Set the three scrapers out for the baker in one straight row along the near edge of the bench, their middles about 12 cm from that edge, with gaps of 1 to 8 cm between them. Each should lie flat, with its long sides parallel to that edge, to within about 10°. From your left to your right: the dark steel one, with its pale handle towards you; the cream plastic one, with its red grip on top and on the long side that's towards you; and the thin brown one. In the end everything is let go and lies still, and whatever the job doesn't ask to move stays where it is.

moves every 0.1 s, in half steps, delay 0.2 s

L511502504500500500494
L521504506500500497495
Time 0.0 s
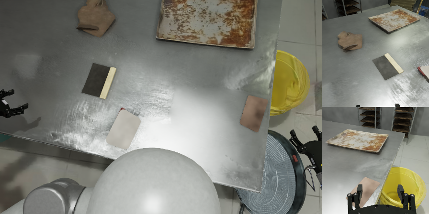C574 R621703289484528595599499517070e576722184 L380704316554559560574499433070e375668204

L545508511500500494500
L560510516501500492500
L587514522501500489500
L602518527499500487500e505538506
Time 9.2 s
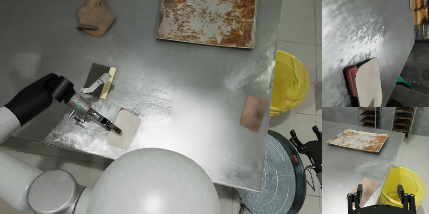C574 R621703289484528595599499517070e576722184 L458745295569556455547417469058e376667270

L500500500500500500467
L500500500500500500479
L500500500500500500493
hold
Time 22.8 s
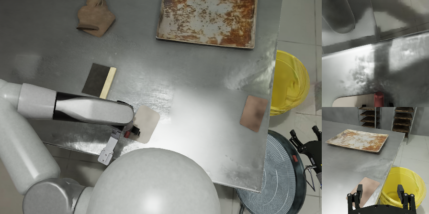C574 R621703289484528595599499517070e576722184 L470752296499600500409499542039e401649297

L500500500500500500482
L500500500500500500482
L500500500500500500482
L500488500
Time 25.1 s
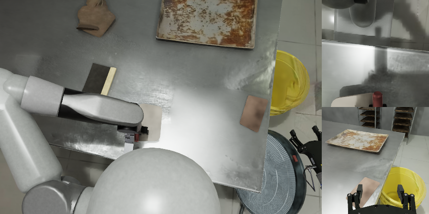C574 R621703289484528595599499517070e576722184 L480742292500600500400500504019e410641300

L550502475500452500490
L551500473500452500490e560514519
L553500475500452500490e558518518
L552500478500452500490
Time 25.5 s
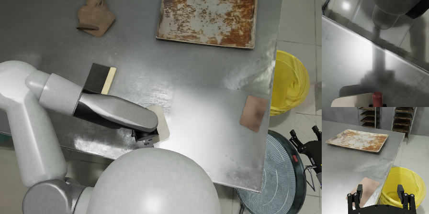C574 R621703289484528595599499517070e576722184 L490742287500600500406500467019e420645305

L551502473499452499490
L551502473499452499490
L553502472499452499490
L554502471499450499490
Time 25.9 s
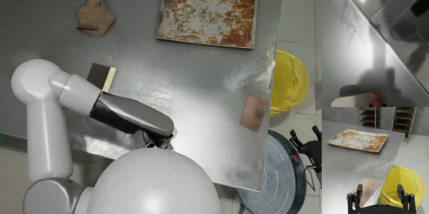C574 R621703289484528595599499517070e576722184 L499742283500600500422500438019e430650308

L555498483504444502490e596426487
L556500485505436503490e600436483
L559502482505430506490e603442478
L552512486505434506490e601444472
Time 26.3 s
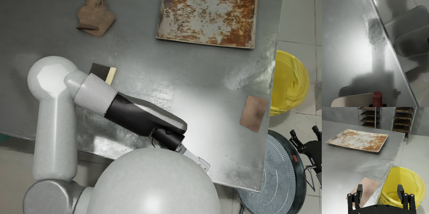C574 R621703289484528595599499517070e576722184 L509743276502600497443499418019e442648308

L546520491507440507490e595452472
L530532500508458506490e574474477
L514540506508478503490e548500487
L503534503504494502490
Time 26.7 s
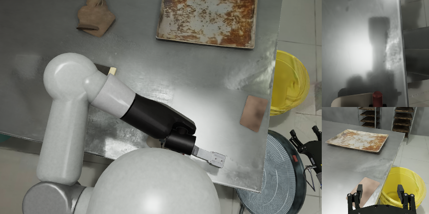C574 R621703289484528595599499517070e576722184 L517745272501600497472498404019e455641305

L500524500
L501516499
L501510499
L501504499
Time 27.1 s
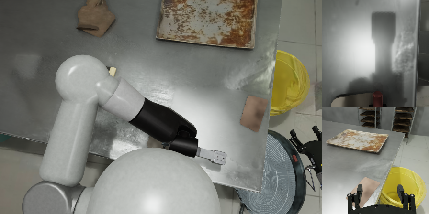C574 R621703289484528595599499517070e576722184 L517751273500600500478500403019e460642304

hold
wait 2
L501500501500500500522
L501500501500500500522
L500500500500500500518
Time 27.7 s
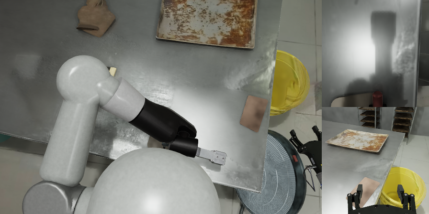C574 R621703289484528595599499517070e576722184 L518752273500600500478500402020e461643304

L499500499499500501505
hold
hold
hold
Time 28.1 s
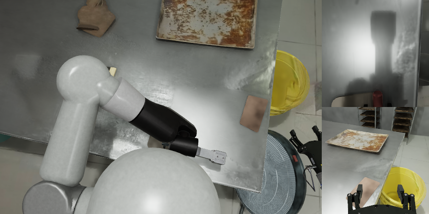C574 R621703289484528595599499517070e576722184 L518752273500600500478500402039e461643304

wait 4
L500494500500500500530
L500488500500500500530
L498474504501500499519
L494462508
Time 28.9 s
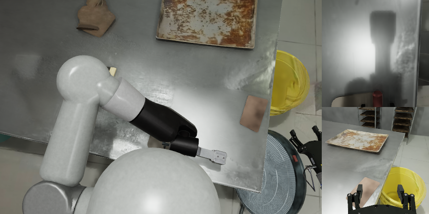C574 R621703289484528595599499517070e576722184 L518751273500600500478500402050e461643304

L477462531506500500500
L460468549508500501500
L439478573514500501500
L422488590517500501500e427454496
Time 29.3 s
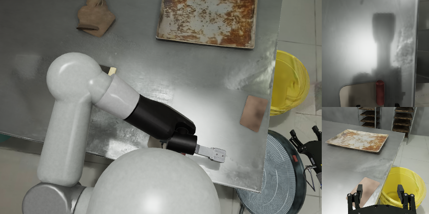C574 R621703289484528595599499517070e576722184 L515745277500600502477502403069e455637304

L413492598517498501500e424452490
L412488605521498503500
L411490598520498501500
L411492595518498503500
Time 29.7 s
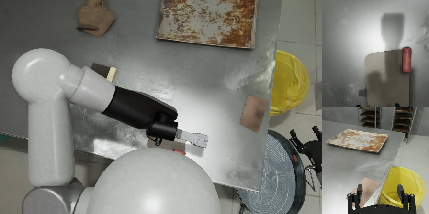C574 R621703289484528595599499517070e576722184 L499742295499599515476514404069e441630303

L411494595517498501500e428476479
L414492595517498501500e429480475
L404494591512496505500
L403500583507496505500
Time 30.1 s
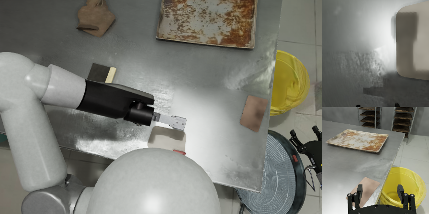C574 R621703289484528595599499517070e576722184 L482741316499596529475527407069e425627300

L395502577498498510500e436502476
L387506571491498514500e432520480
L387512565487494512500
L384514560485494513500
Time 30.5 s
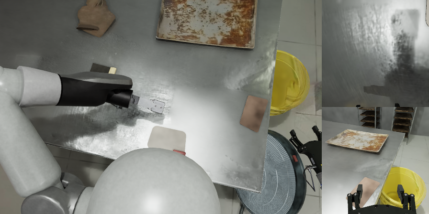C574 R621703289484528595599499517070e576722184 L461741333493595531472527408069e412626295

L384514560484496515500e454542493
L386516558482496513500
L390516557485496513500
L390514557486498515500
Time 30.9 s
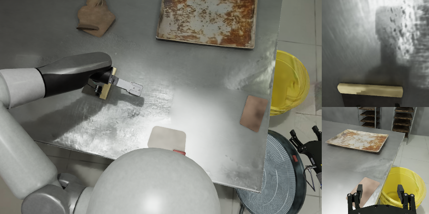C574 R621703289484528595599499517070e576722184 L438743346482596519471513405069e402632293

L414512544488498511500e490540509
L434510534491496508500e490542506
L469510514494498502500
L491504502
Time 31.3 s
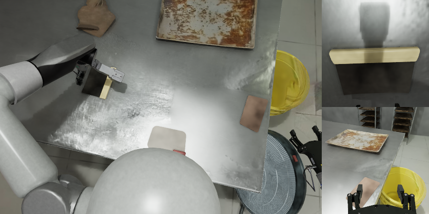C574 R621703289484528595599499517070e576722184 L418745356472596510470501404069e401638295

hold
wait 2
L500508500
L500516500
L500524503e487532501
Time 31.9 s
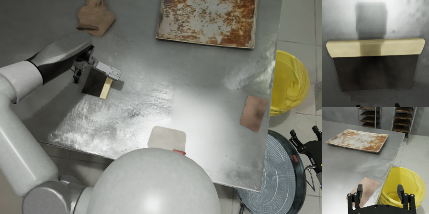C574 R621703289484528595599499517070e576722184 L416746357472596508471499404069e400641295

L501526501e483540499
L499526496
L500520497
L499512501
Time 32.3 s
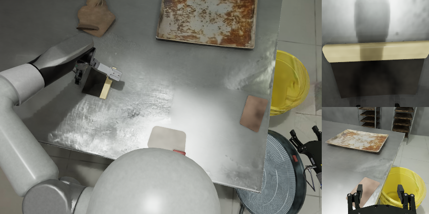C574 R621703289484528595599499517070e576722184 L416750358472595509470500404069e399646295

L501508501e490518495
L501504501e488518495
L500506497
L497504500
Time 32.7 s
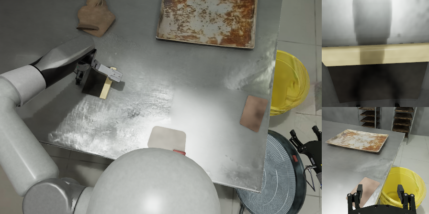C574 R621703289484528595599499517070e576722184 L416752358471595509470500405069e399649296

L497504500
L499506499
L499506499
L499506499
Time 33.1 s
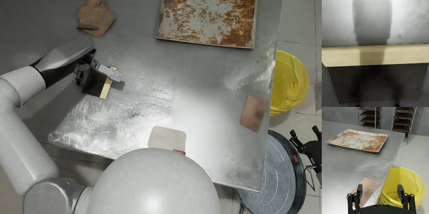C574 R621703289484528595599499517070e576722184 L416753358472596508471500404069e398650295

L499506499
L497506497
L499506496
L499506496
L499506496
L499506496
L499506496
L499506496
L499506496
L499506496
L499506496
L499506496
L499502496
L502500496
L506502495
L510502494
L522502494499506499500
L534502496499512499500
L542502503499522499500
